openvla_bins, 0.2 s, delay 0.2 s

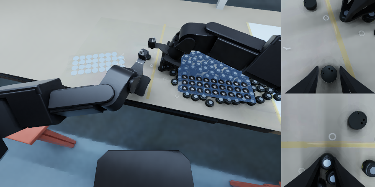R 93 -114 539, -34 38 86, 23 -85 47, 24. L -2 -42 488, 28 -3 96, 88 42 -24, 39. Base. Camera 422, 0 -50 -87

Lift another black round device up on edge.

130 127 124 123 132 130 36 124 130 125 120 123 126 105 128 128 128
